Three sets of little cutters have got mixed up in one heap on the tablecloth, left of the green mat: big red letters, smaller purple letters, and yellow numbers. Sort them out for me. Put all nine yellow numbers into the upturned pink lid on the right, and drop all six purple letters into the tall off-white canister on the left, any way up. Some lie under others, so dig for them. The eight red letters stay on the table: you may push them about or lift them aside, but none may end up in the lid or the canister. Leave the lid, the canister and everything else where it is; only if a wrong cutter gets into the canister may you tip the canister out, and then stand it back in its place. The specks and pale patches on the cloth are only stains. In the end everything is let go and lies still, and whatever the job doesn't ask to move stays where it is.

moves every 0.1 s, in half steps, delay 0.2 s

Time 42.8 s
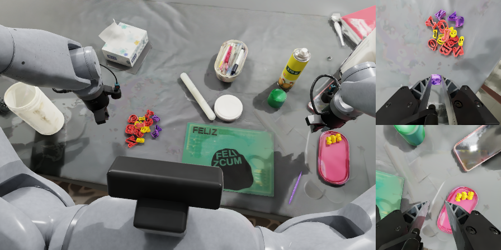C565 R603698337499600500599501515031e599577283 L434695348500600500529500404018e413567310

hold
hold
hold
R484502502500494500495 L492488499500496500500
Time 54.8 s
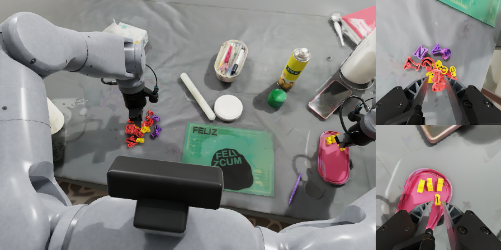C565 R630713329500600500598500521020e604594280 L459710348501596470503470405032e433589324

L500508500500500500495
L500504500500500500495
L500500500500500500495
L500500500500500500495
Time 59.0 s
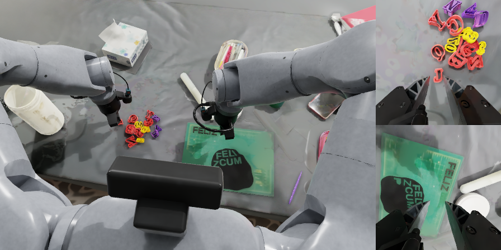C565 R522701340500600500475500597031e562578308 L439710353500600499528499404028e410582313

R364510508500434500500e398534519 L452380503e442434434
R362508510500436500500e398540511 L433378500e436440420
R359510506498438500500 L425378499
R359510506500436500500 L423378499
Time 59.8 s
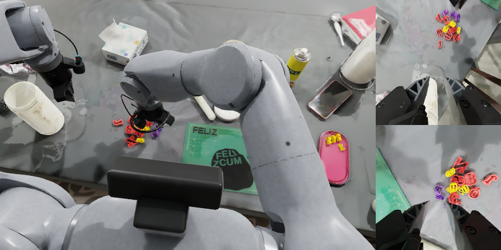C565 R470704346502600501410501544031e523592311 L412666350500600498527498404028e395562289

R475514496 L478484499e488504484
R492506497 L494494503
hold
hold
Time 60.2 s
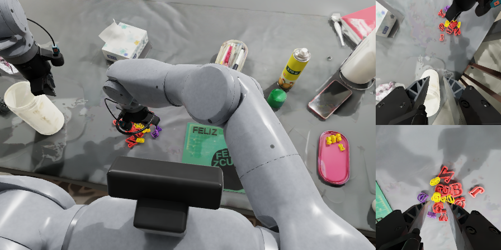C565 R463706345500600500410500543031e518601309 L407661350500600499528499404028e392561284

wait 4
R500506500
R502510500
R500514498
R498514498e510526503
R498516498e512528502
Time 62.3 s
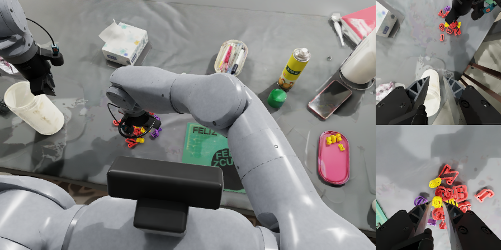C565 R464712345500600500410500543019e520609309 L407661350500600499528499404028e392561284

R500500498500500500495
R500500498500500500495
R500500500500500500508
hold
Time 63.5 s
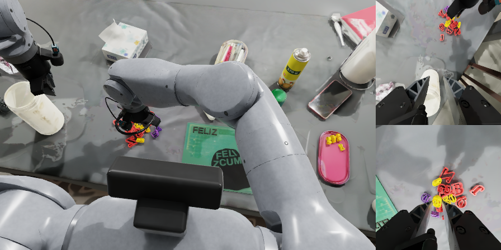C565 R466702344501600500417500556018e527603311 L407661350500600499528499404028e392561284

R553484492500564502500
R546486497500552500500
R536488497498540500500
R518494499500522500500
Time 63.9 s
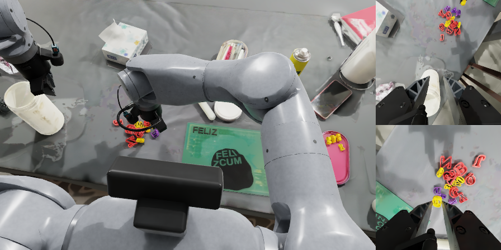C565 R476699343500600500450500587018e539601314 L407661350500600499528499404028e392561284

R506498499
hold
hold
hold
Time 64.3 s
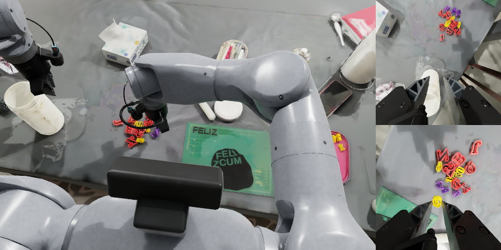C565 R478698343501600500459500591018e544601314 L407661350500600499528499404028e392561284

hold
R518502497498502502500 L512508498500498500509
R534502497498506502500 L524516497500498500509
R574502495500514500500 L557536490500496500505
R606500491500520500500 L581552486500494500500
R632500491500524500500 L600566479498496498500
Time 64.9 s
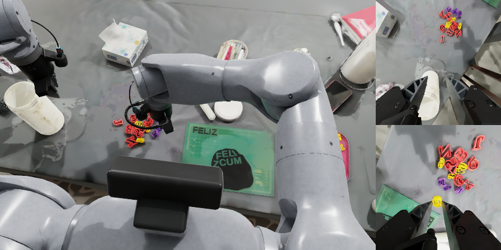C565 R485699341500600500463500593018e552601313 L412664351499600501532501405037e393562286

R644500491500526498500 L608572478496496499500
R648500489498528498500 L614574475496496501500
R646500489500528500500 L612574476496494501500
R646502489500528500500 L613574473496496499500
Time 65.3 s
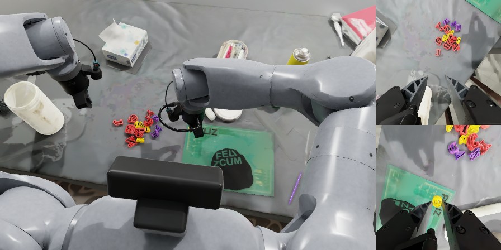C565 R512699339500600499479501598018e573599307 L433678348500600501537501407037e396569296

R648502487500528500500e591474432 L611574474498496500500
R648500489500528500500e583474429 L613574473496496501500e577536574
R648498491500528498500 L613576472496496501500e593534573
R646498489500528500500 L592574483498498502500
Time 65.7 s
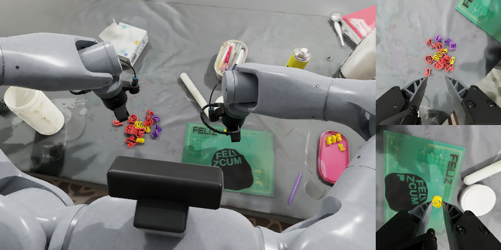C565 R541699336499600499498501600018e593596294 L456692344501600500543500410037e406578309

R644500487500528500500 L580576480
R646500487502528500500 L553558486
R646500487502528500500 L531540488e547514519
R648502487500528498500 L514520496e534496511
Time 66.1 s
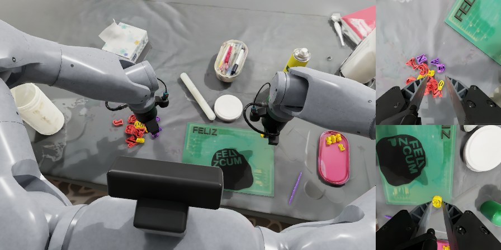C565 R570700334499600500516500599018e605594279 L471706342500600500544500410037e420585319

R646502489500528498500 L502506498
R644512487500528500500
R643522485500528500500
R631536483500526498500
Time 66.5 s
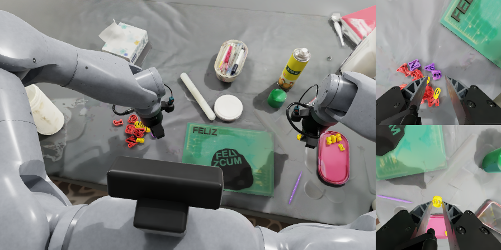C565 R599700332499600500534500594018e610595268 L473709341500600499544500410037e425586321

R619542483500524498500 Le517486504
R583536486498518498500 Le519484503
R551526491498510498500
R518514499
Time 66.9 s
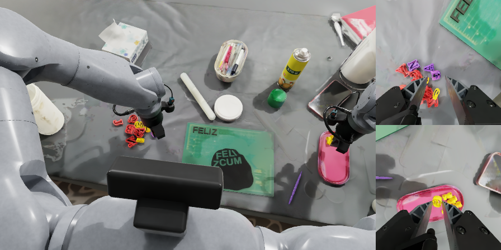C565 R622707329499600500550500587018e611597267 L473709341500600499544500410037e426585321

R506504499
hold
hold
hold
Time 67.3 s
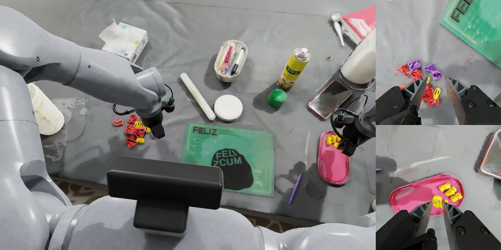C565 R625709329499600500551500586018e610599268 L473709341500600499544499410037e427584322

hold
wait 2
R498508502 L500508500
R498514502 L500514500
R498518500 L500518500
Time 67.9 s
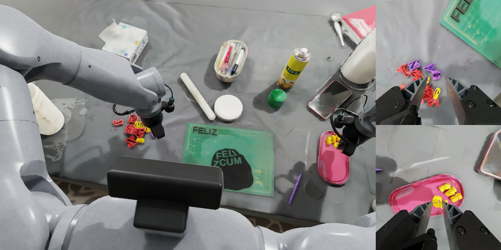C565 R624709329499600500551500586018e610599268 L473709341500600499544499410037e427585322

R500520498 L500520500
R500512498498500500514 L498518500
R500504498498500500508 L496516503
L498510502502498500495
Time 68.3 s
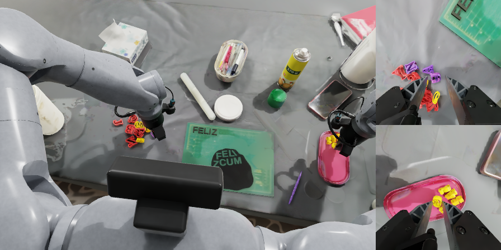C565 R624712329499600500551500586023e610600270 L473712341500600499544499410037e428587322

R500500498 L500506500500498500495
L500502498500500500495e508496501
L498500500500500500495
L498500500500500502495
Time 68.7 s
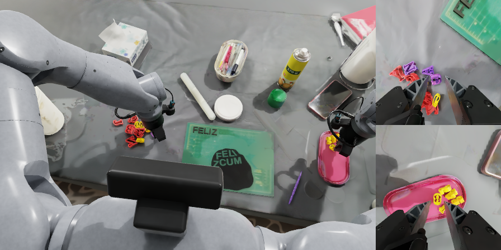C565 R624712329499600500551501586026e609600270 L473714341501600500545499411031e429588323

L500500500500500500495
L500500500500500500495
L498500502500500500495
L498500500500500500495
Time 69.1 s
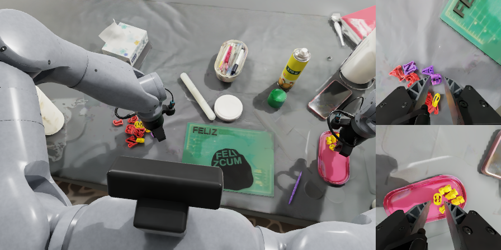C565 R624712329499600500551501586026e609600270 L473714341500600500545499411024e429587323

L498500502500500500495
L498500502500500500495
R500486500 L500484500500500500508
R500472500500496500500 L500466500
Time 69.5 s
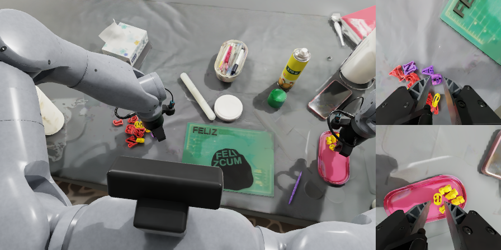C565 R624712329499600500551501586026e610600269 L473714341500600499545499411023e429586322

R488448504502492498506 L484444502500502500500
R475430506502488500506 L470432504500504500500
R433444514502484502500 L429432512502510500500
R406466518504484499500 L395436515502516500500
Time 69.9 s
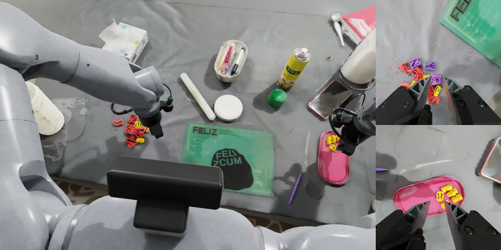C565 R621703328499600499545502589031e611597267 L470704341500600499543499410023e424579319

R391482514502482500500 L383440515500514500500
R399486513500482500500 L393442513500514498500
R427490513500486500500 L425458511500508500500
R453494511502492500500 L452474507500504500500
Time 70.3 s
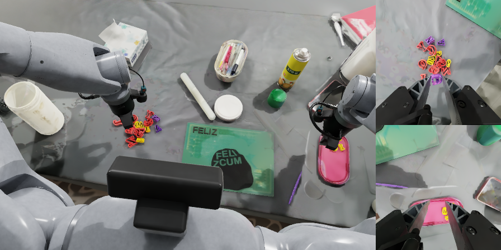C565 R601699330500600499536501593031e611594265 L448692344500600499530499405023e413569311

R479498507 L480488503
R492498503 L492496501
hold
hold
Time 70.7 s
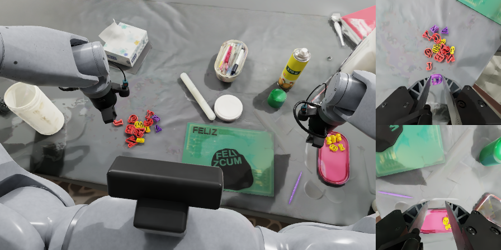C565 R596698332500600500532501595031e611593267 L442688345500600499528499404023e409565306

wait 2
R486500504500498500515 L488490502500496500500
R472500504500498500515 L476482503500492500500
R434502507500498502508 L449460507502482500500
R406502508 L424440509502476500500
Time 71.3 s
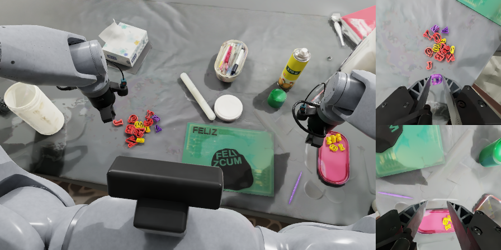C565 R593698332500600500532500595045e610593269 L440687345500600499531499405023e407564303

R380502509 L409426513502472500500
R370504511 L399418517500468500500
R364504510501496504500 L394418519502466502500
R364506508 L390422520504466501500e472484443
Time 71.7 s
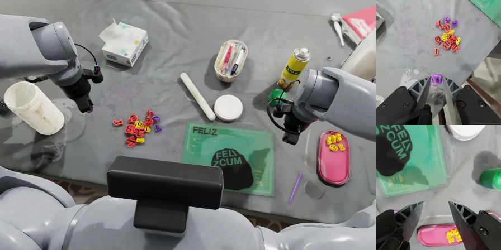C565 R572698335499600500533500594046e606594276 L422673347501600498549498413023e400559293

R364506508 L382444519502466500500e474498459
R362506508 L374464520502466500500
R362506508501494504500 L379488517500470502500
R362506508501496504500e422502574 L389502516500472502500
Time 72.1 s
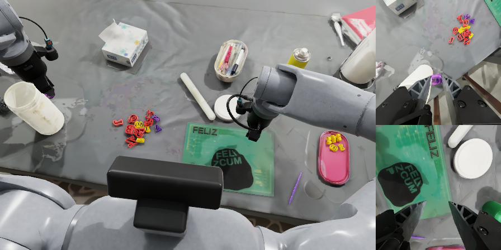C565 R545698337498600501533500594046e597598289 L398661350501600499568499427023e395557285

R363506506e405478580 L422508507500480500500
R369500517502494498500 L450508503500488500500
R367500515502494500500 L478504501
R366502511 L492502499
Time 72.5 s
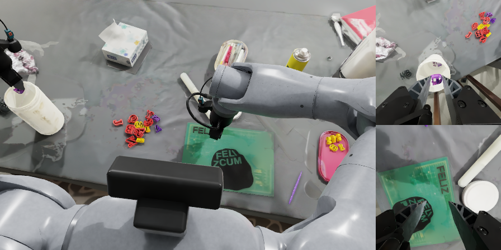C565 R518699339496600501533501594046e581599303 L381661353501600500578499437023e394560285

R366502511502496502500
R365502514
R364504510e372500525
R364504508
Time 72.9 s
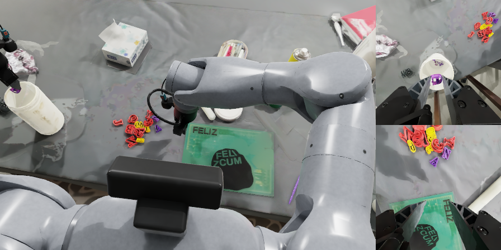C565 R492699342495600502533500594046e558599312 L380661353501600500578499438023e393561286

R364504510504496501500
R361506506
R381526501e369522474
R399546502
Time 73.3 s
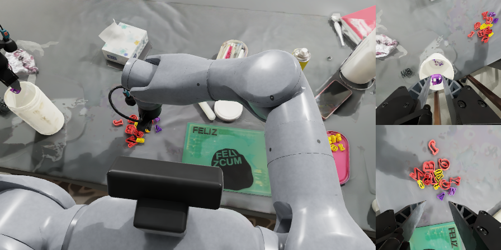C565 R465700345494600502532500595046e534602312 L380661353501600500578499438023e393561286

R437546499
R461536494
R485520496
R493506497
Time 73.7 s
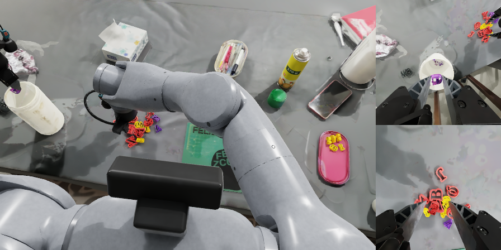C565 R452708346494600503532499595046e516607308 L380661353501600500578499438023e393561286

hold
hold
R498508498 L500506500
R498516498 L500512500
R500518498 L500516500
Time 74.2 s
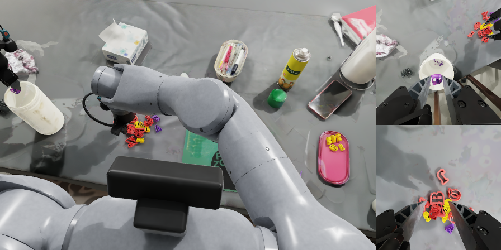C565 R451709346494600503532499595046e514609306 L380662353500600500578499438023e393561286

R500518498 L502516500
R500518498 L502510500500500500514
R498516498 L502502500500500500508
R498508498500498500495
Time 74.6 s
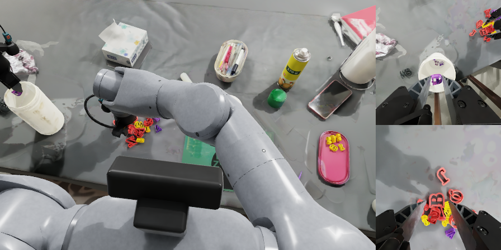C565 R451712346494600503532499595046e513612305 L380664353500600499578500438029e393562286

R497504496498500502495
R498500498498500502495
R500500498500500500495
R502500500500500500495
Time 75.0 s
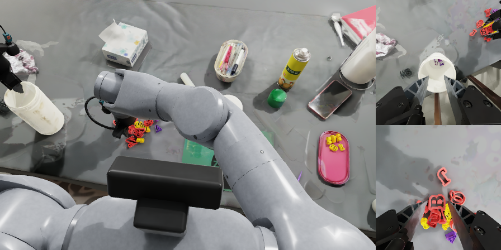C565 R451714345493600502531500595041e513613305 L380664353500600499578500438032e393562287

R502500500500500500495
R502500502500502500495
R500500500500500500495
R500500500500500500495
